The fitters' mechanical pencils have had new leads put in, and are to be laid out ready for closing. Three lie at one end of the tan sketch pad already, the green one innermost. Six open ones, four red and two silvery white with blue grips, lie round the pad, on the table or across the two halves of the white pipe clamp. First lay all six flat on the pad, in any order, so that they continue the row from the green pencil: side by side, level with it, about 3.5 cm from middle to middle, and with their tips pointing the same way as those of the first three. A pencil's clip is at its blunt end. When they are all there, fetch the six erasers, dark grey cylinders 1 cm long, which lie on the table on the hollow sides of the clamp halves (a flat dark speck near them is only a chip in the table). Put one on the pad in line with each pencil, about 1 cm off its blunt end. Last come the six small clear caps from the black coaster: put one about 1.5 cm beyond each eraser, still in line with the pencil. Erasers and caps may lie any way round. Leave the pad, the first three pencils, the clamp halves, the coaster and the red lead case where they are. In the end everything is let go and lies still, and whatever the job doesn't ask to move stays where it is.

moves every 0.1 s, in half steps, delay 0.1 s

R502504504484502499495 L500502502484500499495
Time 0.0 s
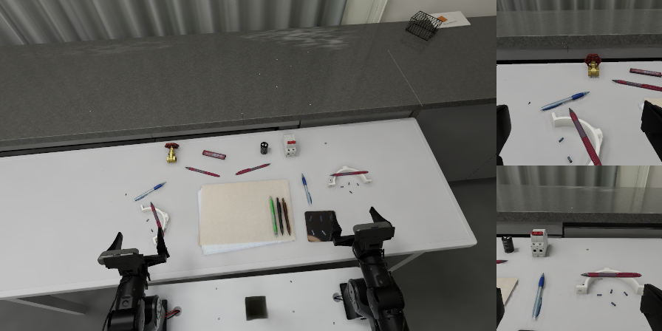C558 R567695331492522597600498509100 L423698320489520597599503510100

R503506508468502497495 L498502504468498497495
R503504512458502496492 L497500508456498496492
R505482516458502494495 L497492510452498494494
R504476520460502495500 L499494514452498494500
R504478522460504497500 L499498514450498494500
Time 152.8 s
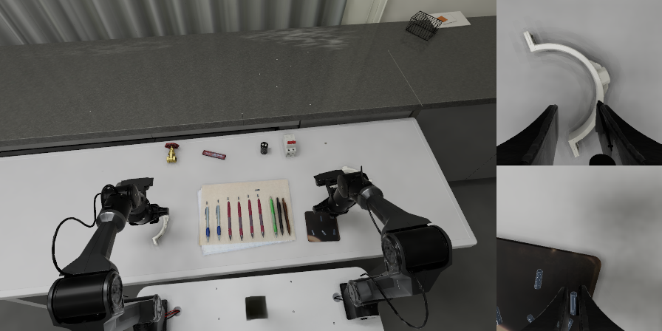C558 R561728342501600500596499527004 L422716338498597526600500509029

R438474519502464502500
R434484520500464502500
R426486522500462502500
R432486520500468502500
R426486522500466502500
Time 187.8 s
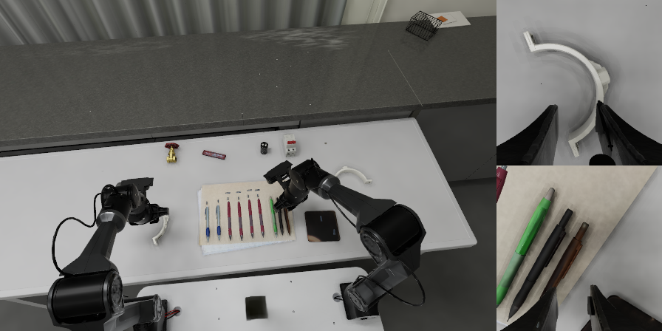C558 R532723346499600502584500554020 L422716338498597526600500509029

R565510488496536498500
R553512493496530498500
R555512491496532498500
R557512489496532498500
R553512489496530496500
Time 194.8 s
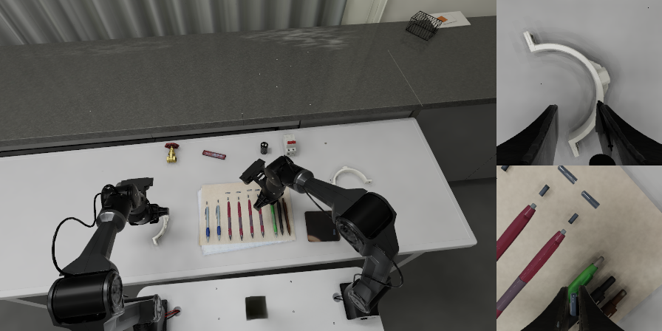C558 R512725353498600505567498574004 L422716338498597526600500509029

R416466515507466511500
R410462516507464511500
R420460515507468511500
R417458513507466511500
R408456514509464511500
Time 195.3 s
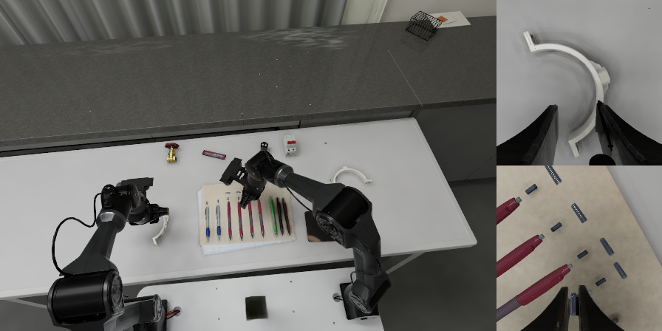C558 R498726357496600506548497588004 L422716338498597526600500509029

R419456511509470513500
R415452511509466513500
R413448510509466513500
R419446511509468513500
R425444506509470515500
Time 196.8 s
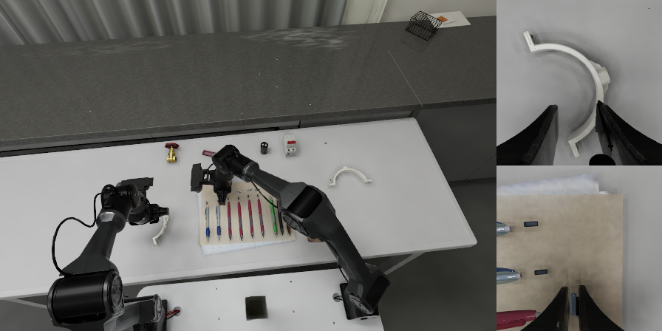C558 R474730364491599506498494600004 L422716338498597526600500509029

R470438493507492517500
R472434494507496517500
R474434496507498517500
R474434496507498517500
R472432496507498517500
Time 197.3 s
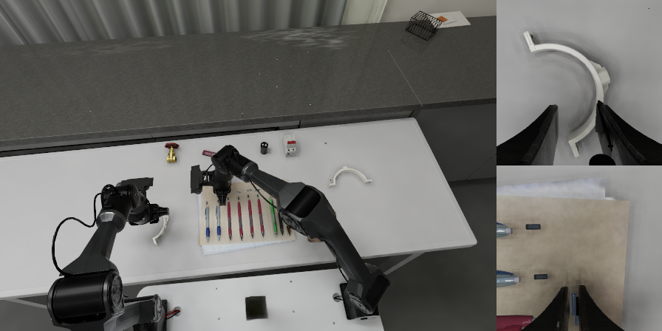C558 R473731364490599505493494600004 L422716338498597526600500509029

R476440496507498515500
R482454498505498510500
R490474499503500506500
R494490499
hold
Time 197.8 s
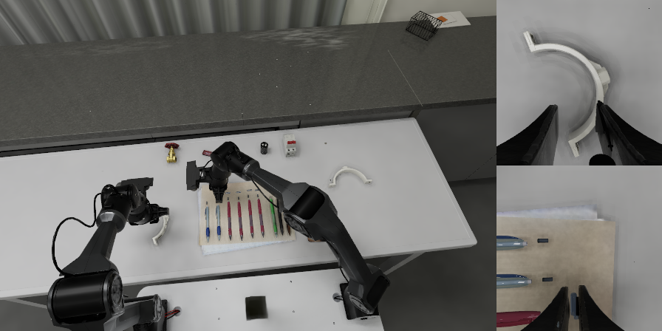C558 R470723364484598508493491599004 L422716338498597526600500509029

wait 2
R502528500496500496500
R504556498491500489500
R504564498493500491500
R504564496493500491500
R504546496496500496500
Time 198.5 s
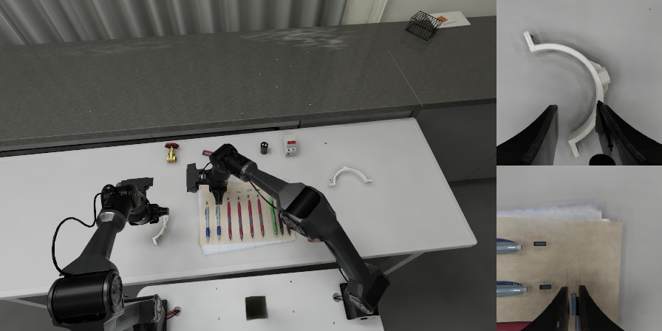C558 R470729364486599506493493600004 L422716338498597526600500509029

R502532498
R504522498
R504518496
R504516496496500496514
R504516496496500496509
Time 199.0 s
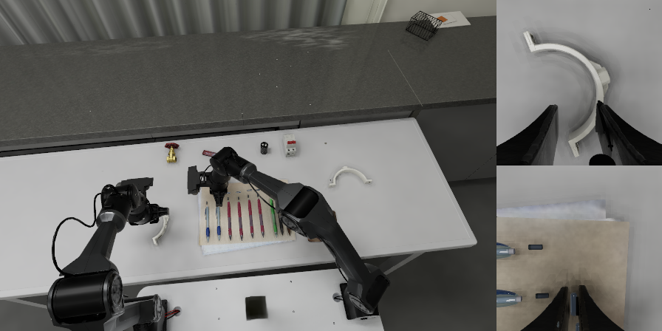C558 R470732364486599506493493600006 L422716338498597526600500509029

R504514496
R506512495
R506508495
R504506496
R504506496
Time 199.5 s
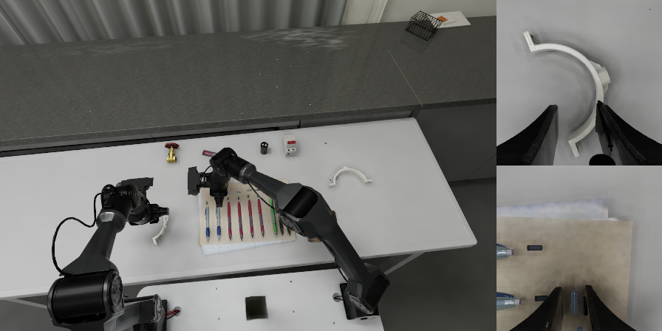C558 R470733364487599505493494600013 L422716338498597526600500509029

R502492498
R502478498
R502466500502500502500
R500458502506500505500
R518458496504516504508
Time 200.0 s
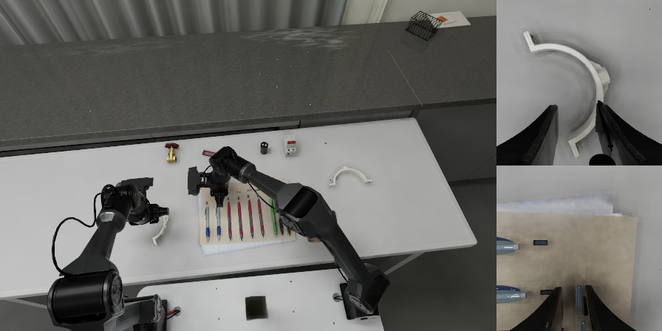C558 R470732363488599504493495600013 L422716338498597526600500509029

R539460487500532502508
R562472481498544500505
R574482482498546500500
R559490493502534500500
R563494495502534500500
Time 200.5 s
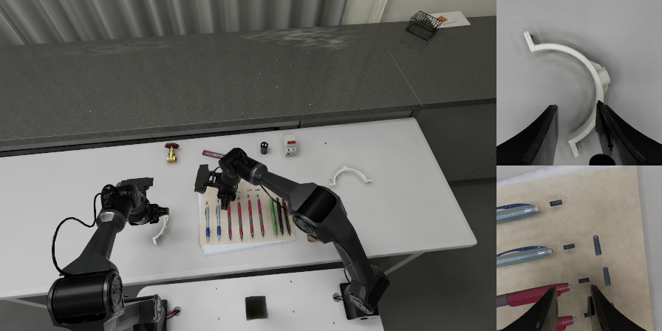C558 R481726357490599503517499599020 L422716338498597526600500509029

R569496492502536500500
R561496493502532500500
R567498492502534500500
R573500488500536500500
R563502491500532498500
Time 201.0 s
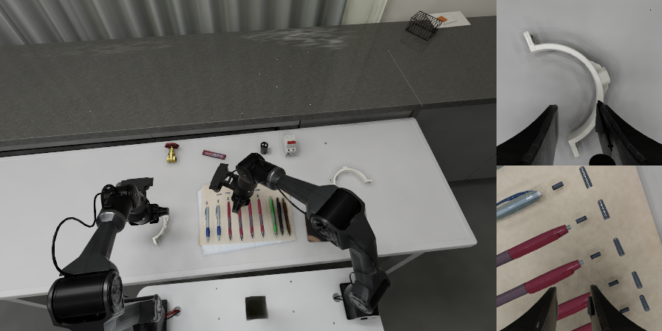C558 R494724352492600504539500592020 L422716338498597526600500509029

R567504492500534498500
R573504488500536498500
R565506492500530498500
R569508490500532496500
R573510486500534496500
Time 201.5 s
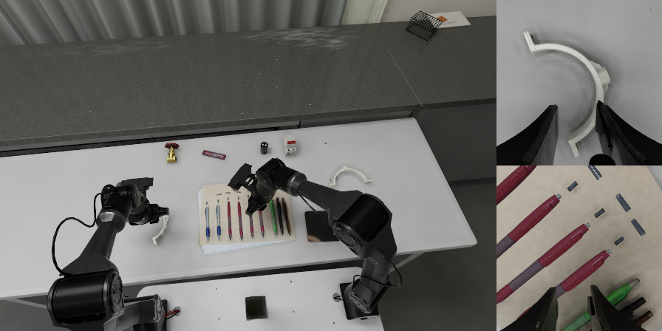C558 R507723348493600504559501581020 L422716338498597526600500509029

R565512490500530496500
R569512488498532496500
R576512485498534496500
R567514488498530496500
R571514486498532496500
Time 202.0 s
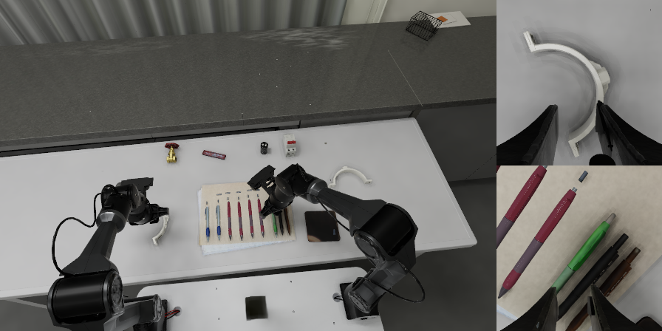C558 R519722343494600504575502566020 L422716338498597526600500509029

R576516485496534496500
R567516488497528494500
R571518486497530494500
R578518481497534494500
R570520484497530494500
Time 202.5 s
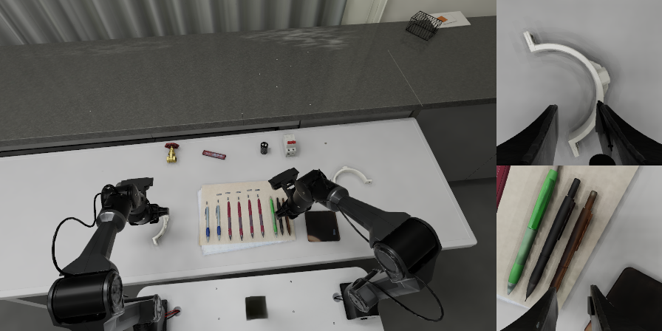C558 R533721338495600504589503545020 L422716338498597526600500509029

R572520482495530494500
R578518481495532494500
R568520482495528494500
R572520478493530491500
R578522475491532491500
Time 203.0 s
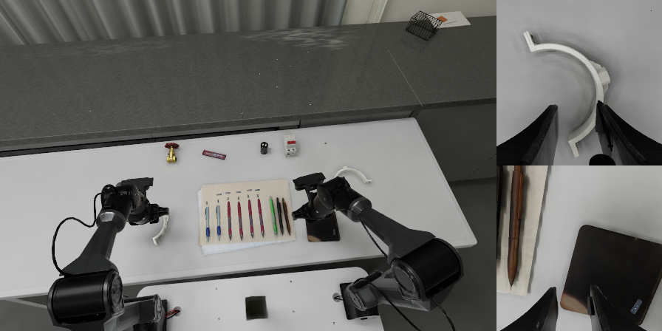C558 R544720335496600505597503526020 L422716338498597526600500509029

R572522476491528491500
R566526478489526491500
R558528479489524493500
R554530481489522493500
R546530482489518493500
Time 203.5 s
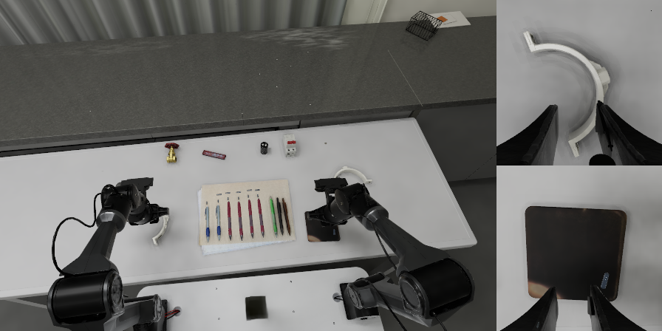C558 R556721331497600504600503505020 L422716338498597526600500509029

R533528485489512493500
R527530488491512493500
R523534490491512493500
R521538492491514493500
R518538496491516493500
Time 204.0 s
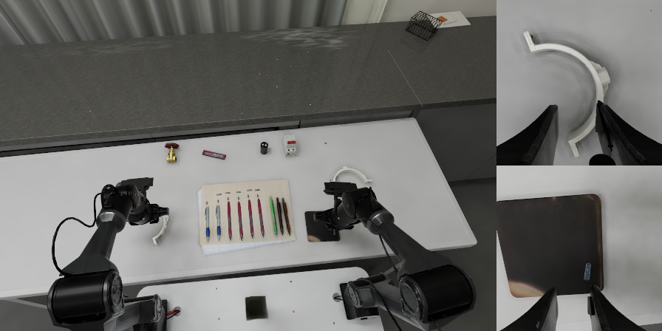C558 R560723329498600503600503494020 L422716338498597526600500509029

R518538496491516493500
R518538496491514493500
R516534495489508493500
R514530495489502493500
R514528495489498493500
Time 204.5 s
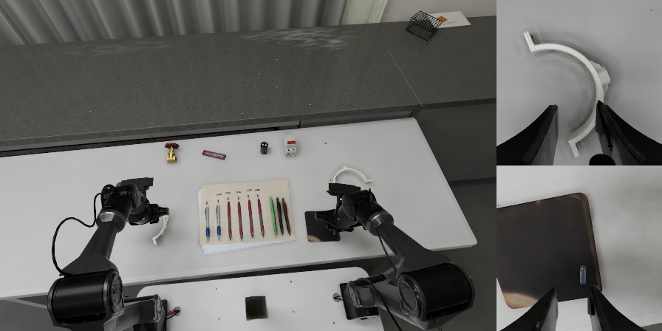C558 R561725329498600503599503484020 L422716338498597526600500509029

R512526495491498493500
R512526495491498493500
R512526495491498493500
R510522495490498495500
R506514497494498497500
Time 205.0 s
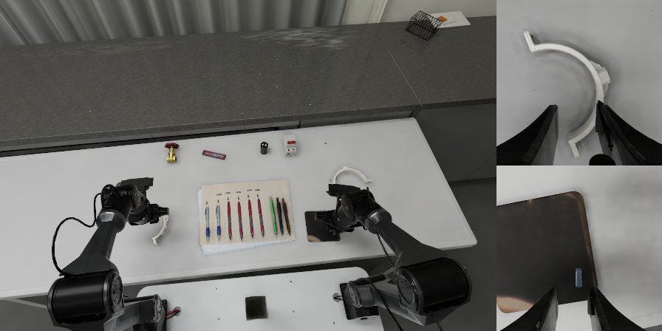C558 R562727329500600501599500484020 L422716338498597526600500509029

R504506496
R502502498
hold
hold
hold
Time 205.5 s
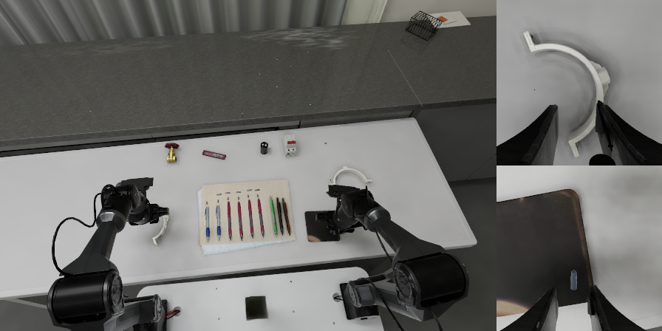C558 R563728328501600499599499485020 L422716338498597526600500509029

R500514500500502500500
R500526500500504500500
R500534502
R500532502
R500524504
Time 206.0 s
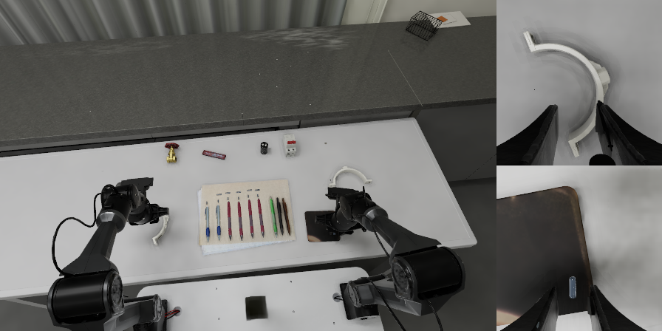C558 R563732328501600498599499485020 L422716338498597526600500509029

R500518502
R500510502
R500506502
R500506502500502500495
R500506502500502500495
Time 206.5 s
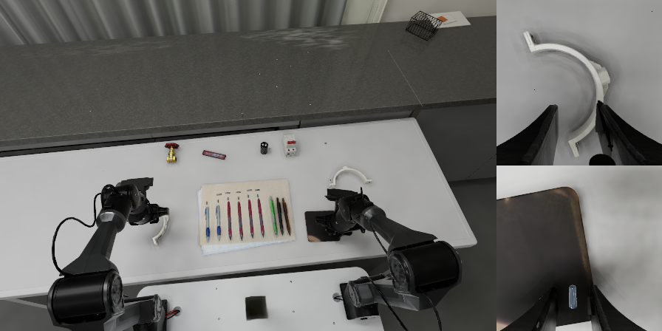C558 R563734328501600499599499485019 L422716338498597526600500509029

R500506502500502500491
R502506500500502500492
R504506500500502500493
R504506498500502498495
R504506496498502498495
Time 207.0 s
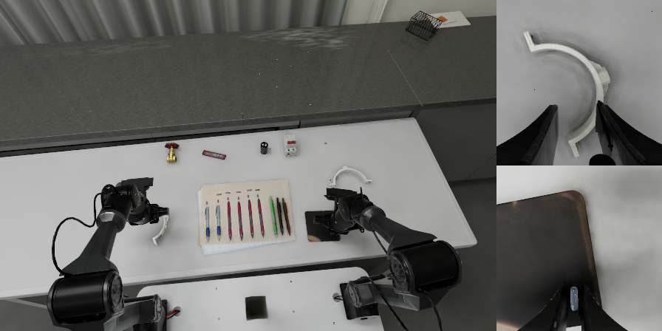C558 R562734329500600500599500484005 L422716338498597526600500509029

R504506496
R504506496
R505506494
R505492494498500498505
R505480494
R505470494
R504458496
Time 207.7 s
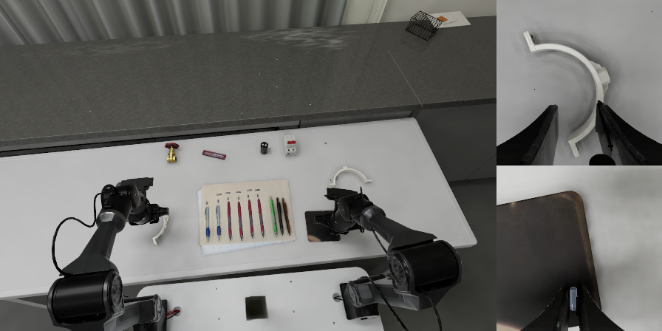C558 R563734328501600498599499484004 L422716338498597526600500509029

R485442507504486502500
R471434514506470505500
R444442519508460505500
R422454523508456505500
R426466520506466505500
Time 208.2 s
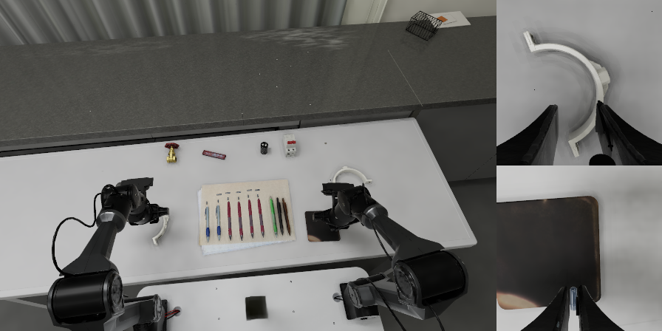C558 R559726330501600500600499499004 L422716338498597526600500509029

R422474521505468506500
R416482523503466506500
R422484521505470506500
R416482523505468506500
R411480526507466507500
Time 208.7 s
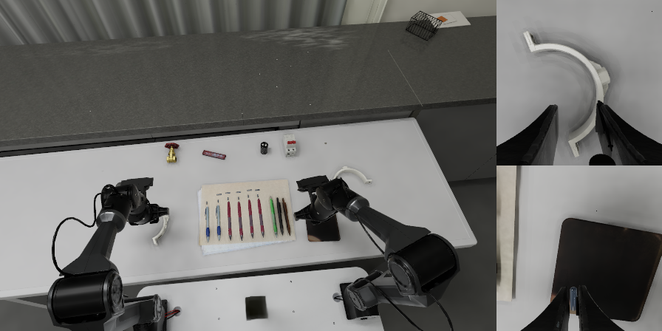C558 R545724335500600502598499522004 L422716338498597526600500509029

R417480527507468509500
R413480527509466509500
R407478528509464509500
R416476525509468509500
R411474526509466511500
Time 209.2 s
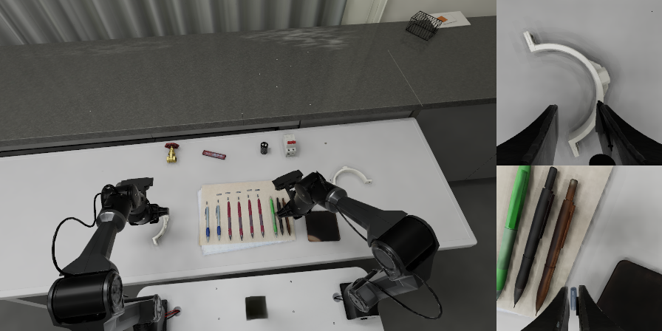C558 R531724340499600503590500544004 L422716338498597526600500509029

R407474526509466511500
R414472525509468511500
R410470522511466511500
R406466524511464511500
R414464521509468511500
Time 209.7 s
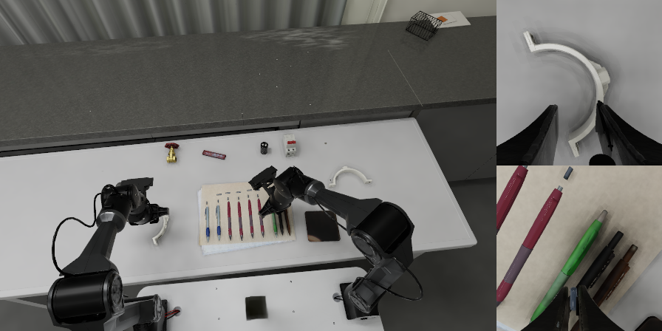C558 R517725345496600505578500563004 L422716338498597526600500509029

R412462520509466513500
R408460518509464513500
R414458517509468513500
R410456516509466513500
R406452518509464513500
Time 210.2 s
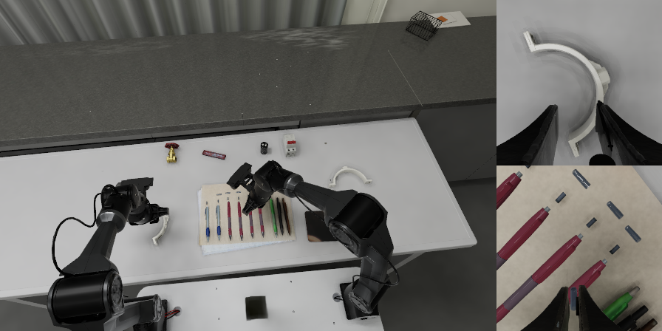C558 R502726351493600507561499579004 L422716338498597526600500509029

R412450514509466513500
R410446514511466513500
R406442516511464515500
R412440514511466515500
R408434514511464515500
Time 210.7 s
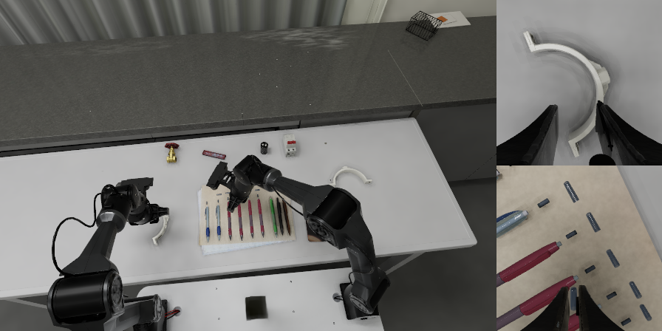C558 R485727357490599507539497592004 L422716338498597526600500509029

R406432514511464517500
R413428510511466517500
R419426507511468517500
R427424504511470517500
R432422502510474519500
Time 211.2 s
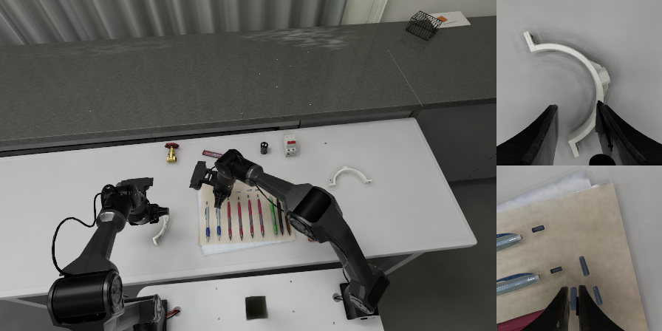C558 R473728361487599507520495598004 L422716338498597526600500509029

R440420499508476519500
R446418495508480519500
R459416492506486519500
R463420491508486519500
R465422491508484519500
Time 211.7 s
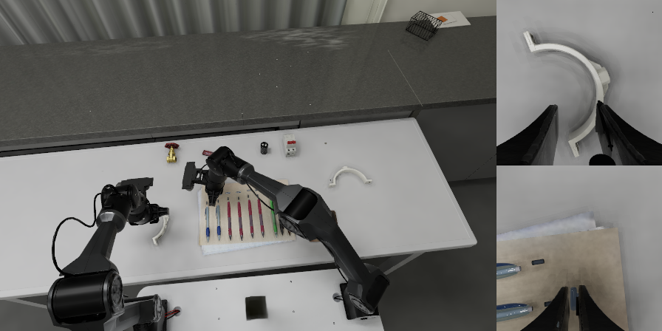C558 R467729363485599507507494600004 L422716338498597526600500509029

R463424491508480519500
R460424493508478521500
R460424493508478521500
R465422491508482519500
R471416491508490519500
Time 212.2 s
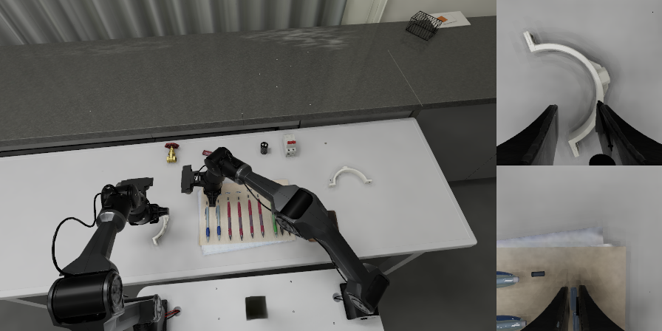C558 R464732364483598505494494600004 L422716338498597526600500509029

R473412492506494519500
R475410492506496519500
R475410492506498519500
R475410490506498519500
R479414492507498517500
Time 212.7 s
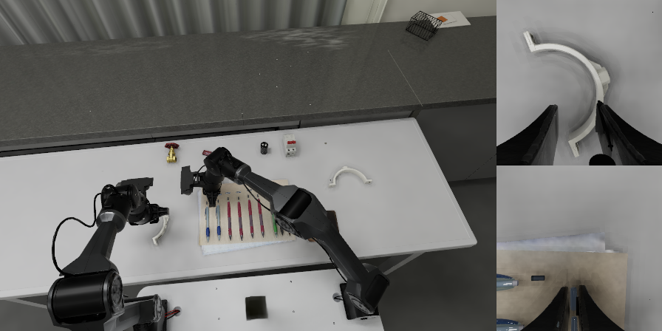C558 R463731363482598505493494600004 L422716338498597526600500509029

R482428494507498515500
R488454497505498508500
R494480497
hold
hold
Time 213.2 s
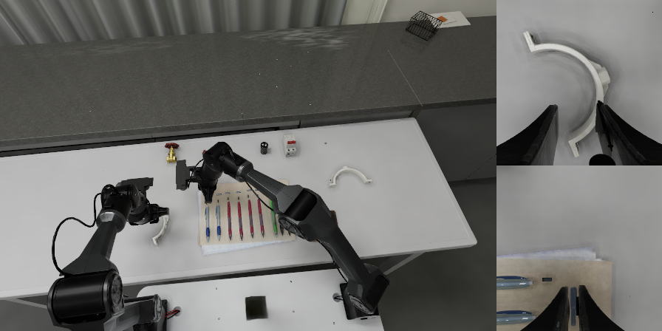C558 R460721363476597508492490599004 L422716338498597526600500509029

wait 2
R504532500496500496500
R504562498493500491500
R504568498491500489500
R504568500493500491500
R502556500496500496500
R500536502
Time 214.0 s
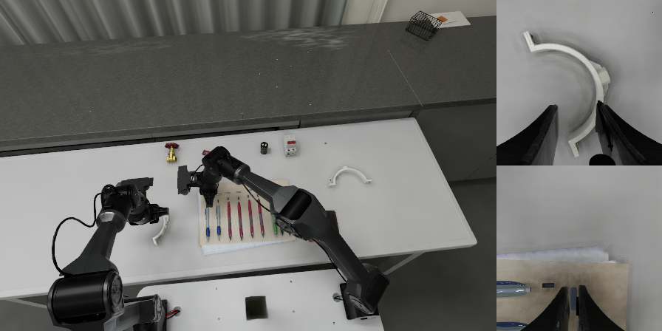C558 R461729362480598504492494599004 L422716338498597526600500509029

R500528502
R500522502
R500518500
R500516500498500500514
R500514500498500498509
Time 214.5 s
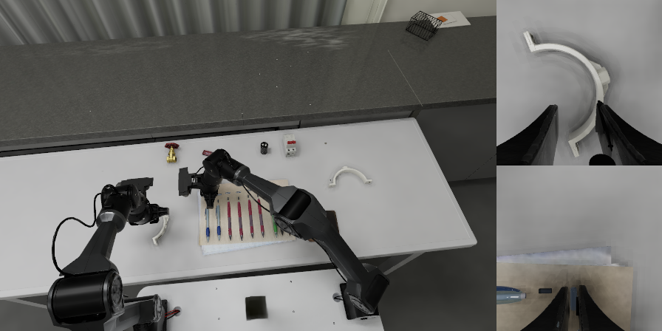C558 R461732362480598505492494599008 L422716338498597526600500509029

R502514500
R502512500
R500504500
hold
hold
R500490502
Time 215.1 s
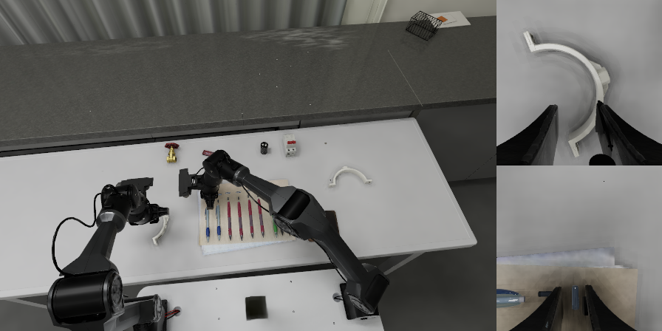C558 R461733362480598504492494599013 L422716338498597526600500509029

R502476500
R502466500500500502500
R504458498502502504500
R504436500505502506540
R506414501509502509540
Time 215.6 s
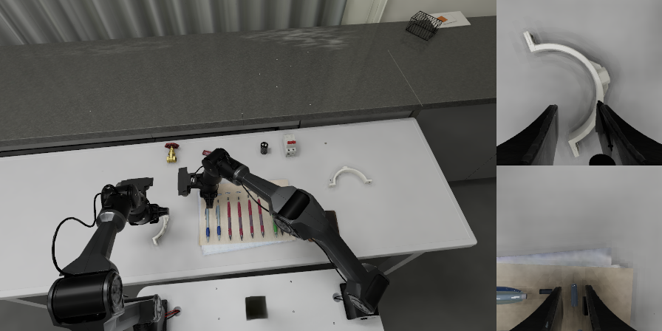C558 R461729362479598504491494599026 L422716338498597526600500509029

R516392497511502511540
R529382492511502511540
R555390487509500507532
R576402485508500503516
R590436484
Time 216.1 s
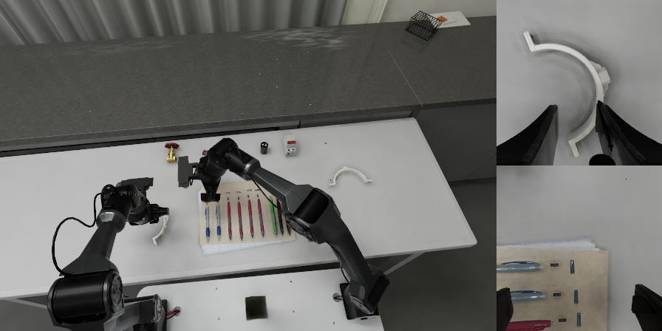C558 R465710360473596510492487599088 L422716338498597526600500509029

R592464482
R580484485504500498500
R569492488506500503500
R559496489506500505500
R553500491506502505500
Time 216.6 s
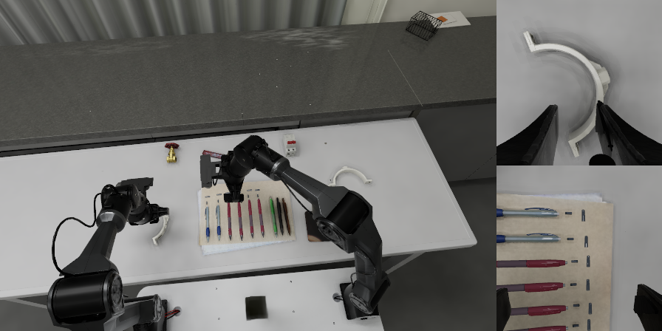C558 R483702356474596512491485598090 L422716338498597526600500509029

R543502494506502505500
R526504498
R520504500
R518506500
R518508500502502502500
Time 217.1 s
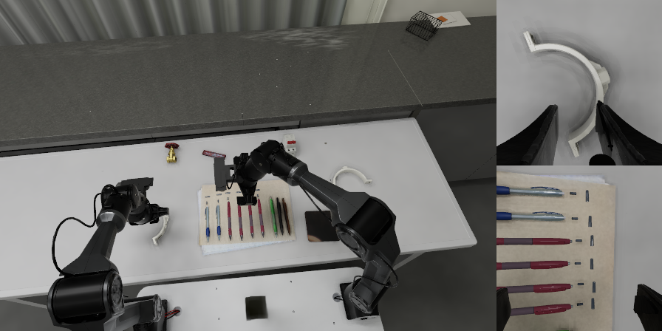C558 R490701354472595515492482598090 L422716338498597526600500509029

R518508502
R516508501504500502500
R516508501
R514510501
R510510503
